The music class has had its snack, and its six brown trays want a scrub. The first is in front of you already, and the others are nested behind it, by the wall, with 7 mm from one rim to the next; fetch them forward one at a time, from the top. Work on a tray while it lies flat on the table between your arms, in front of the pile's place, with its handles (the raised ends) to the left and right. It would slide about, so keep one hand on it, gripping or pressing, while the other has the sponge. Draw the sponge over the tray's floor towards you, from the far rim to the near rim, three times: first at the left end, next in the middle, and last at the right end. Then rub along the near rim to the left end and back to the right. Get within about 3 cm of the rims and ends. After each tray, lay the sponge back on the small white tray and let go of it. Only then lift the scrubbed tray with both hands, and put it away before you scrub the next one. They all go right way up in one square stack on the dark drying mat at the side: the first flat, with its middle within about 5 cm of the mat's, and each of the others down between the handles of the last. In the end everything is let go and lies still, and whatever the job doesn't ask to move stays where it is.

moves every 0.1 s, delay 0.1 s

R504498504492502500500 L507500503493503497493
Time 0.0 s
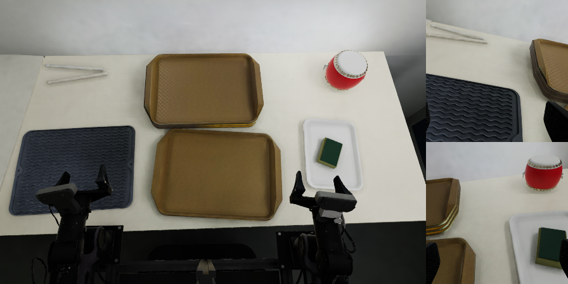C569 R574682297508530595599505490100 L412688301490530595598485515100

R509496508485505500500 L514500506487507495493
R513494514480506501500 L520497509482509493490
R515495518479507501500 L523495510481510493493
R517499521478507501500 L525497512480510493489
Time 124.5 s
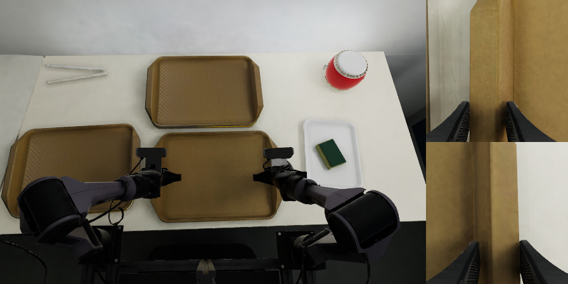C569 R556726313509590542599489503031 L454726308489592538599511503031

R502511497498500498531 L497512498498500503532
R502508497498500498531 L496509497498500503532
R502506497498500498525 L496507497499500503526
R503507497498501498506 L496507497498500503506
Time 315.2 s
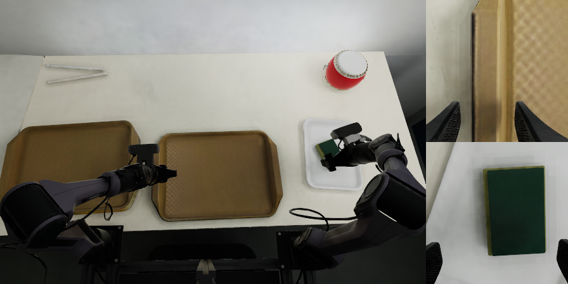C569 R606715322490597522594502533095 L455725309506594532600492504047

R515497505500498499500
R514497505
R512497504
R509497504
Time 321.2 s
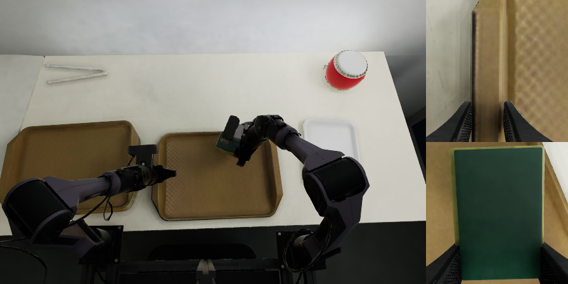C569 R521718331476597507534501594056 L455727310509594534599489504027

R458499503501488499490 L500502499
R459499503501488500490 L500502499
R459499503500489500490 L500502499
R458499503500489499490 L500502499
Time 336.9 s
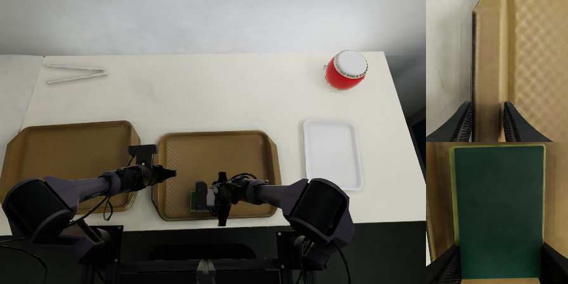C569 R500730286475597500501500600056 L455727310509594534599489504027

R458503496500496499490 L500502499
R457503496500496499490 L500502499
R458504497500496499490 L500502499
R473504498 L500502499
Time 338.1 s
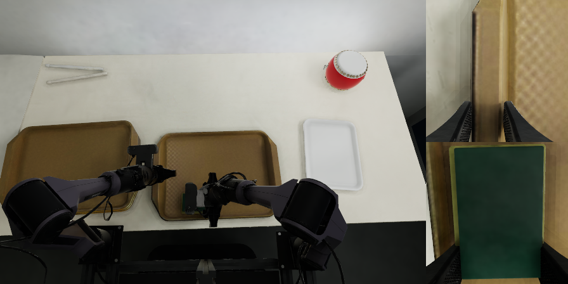C569 R500730286475597499500501600056 L455727310509594534599489504027

R547506503500505499490 L500502499
R547506503499504499490 L500502499
R547505503499504499490 L500502499
R547505503499504499490 L500502499
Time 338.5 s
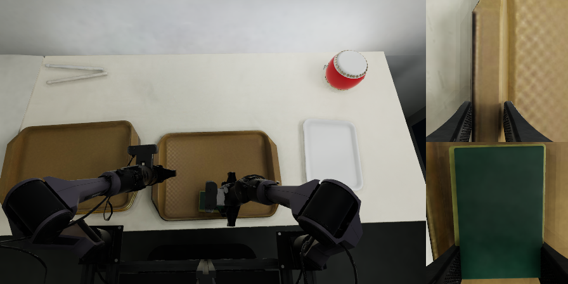C569 R514730287475597500505501600056 L455727310509594534599489504027

R546505503500504498490 L500502499
R546505502500505498490 L500502499
R547505502500505498490 L500502499
R547504503500505499490 L500502499
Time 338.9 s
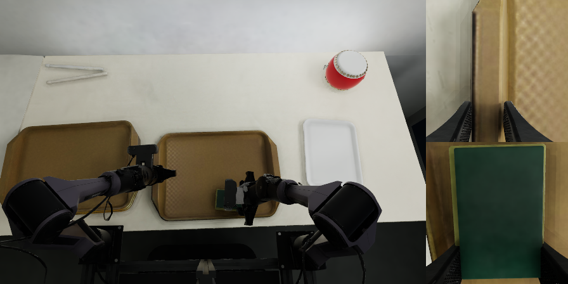C569 R528730288475597501510501600056 L455727310509594534599489504027

R546504503500504499490 L500502499
R543504501500504499490 L500502499
R538504500499503499490 L500502499
R532504499 L500502499
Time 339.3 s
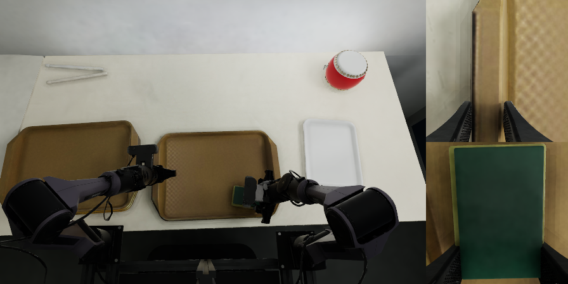C569 R541731289475597504516500599056 L455727310509594534599489504027

R522503498 L500502499
R513501498 L500502499
R508498497 L500502499
R503487499 L499502499
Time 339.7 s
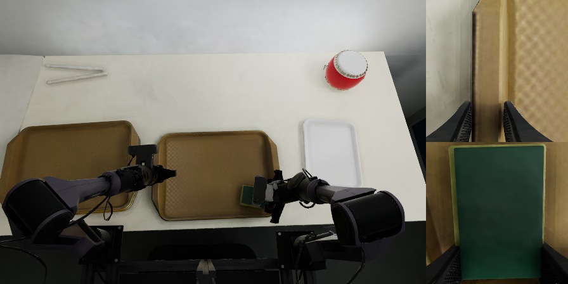C569 R546731289475597504516500599056 L455727310509594534599489504027

R499477500 L499502499
R498481501 L500502499
R499490503 L500502499
R499496502 L500502499
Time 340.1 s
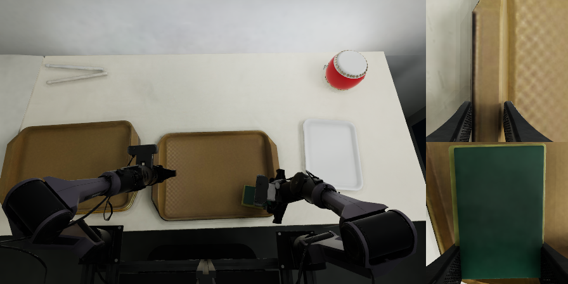C569 R547725288476597502516502599056 L455727310509594534599489504027

R499498503 L500502499
R498498504 L500502499
R498498504 L500502499
R499499503 L500502499
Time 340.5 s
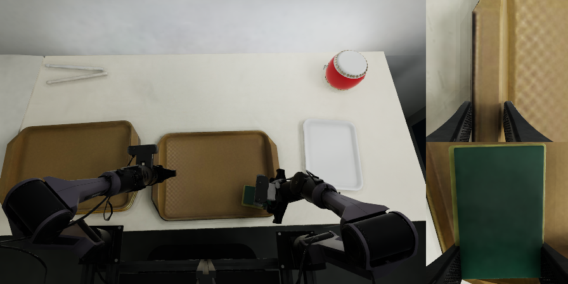C569 R546725289476597502516502599056 L455727310509594534599489504027

L500502499
L500502499
L500502499
L500502499
L500502499
L500502499
R505488503500507500490 L499502499
R511476506500514500490 L499502499
R523478511500519499490 L500502499
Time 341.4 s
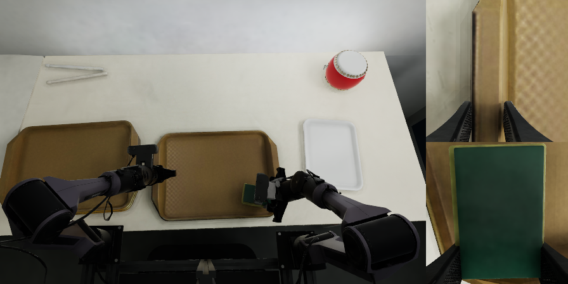C569 R547722290476597504521501598056 L455727310509594534599489504027

R532487515499519499490 L500502499
R537495518500517499490 L500502499
R538497520501516500490 L500502499
R538500520500515500490 L500502499
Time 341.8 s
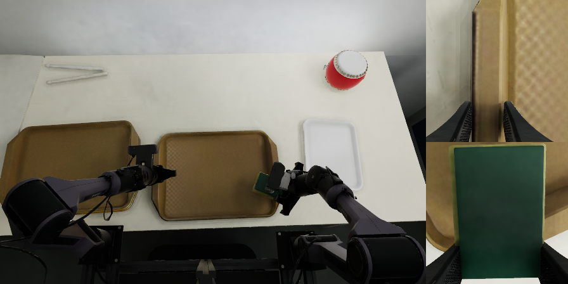C569 R559718296478597510543501590056 L455727310509594534599489504027

R538501520499515500490 L500502499
R538502519499515500490 L500502499
R538502519500515500490 L500502499
R538503519500515500490 L500502499
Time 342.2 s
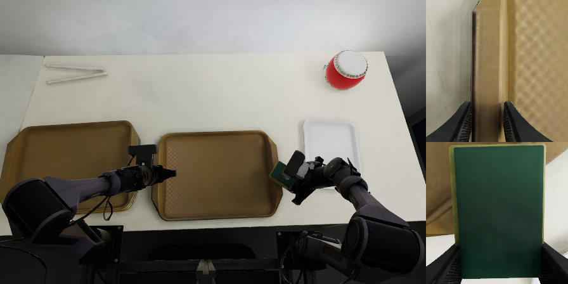C569 R572718303480597514559501581056 L455727310509594534599489504027

R538503519499516500490 L500502499
R538504519499516500490 L500502499
R538505519499516500490 L500502499
R538506518499516500490 L500502499
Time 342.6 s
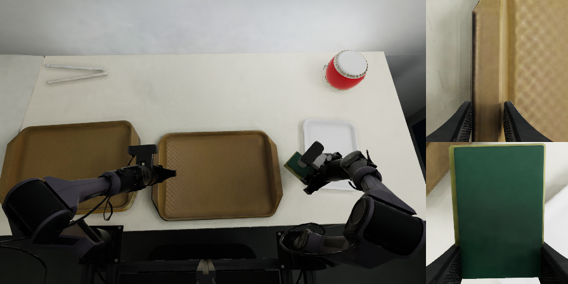C569 R585718309483597517573501569056 L455727310509594534599489504027

R539506519500517500490 L500502499
R539506519500517500490 L500502499
R540505520500517500490 L499502499
R538505519500517500490 L500502499
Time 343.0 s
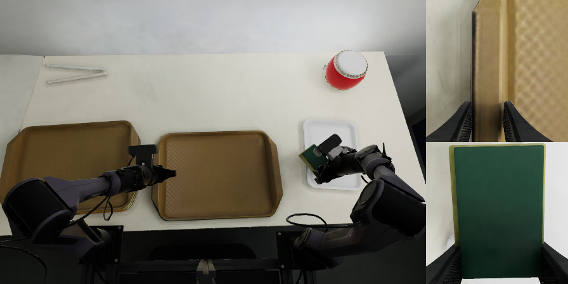C569 R598720316486597520584501554056 L455727310509594534599489504027

R534505517500515500490 L500502499
R527505512500513500490 L500502499
R520509508499509500490 L500502499
R514512506499507500490 L500502499
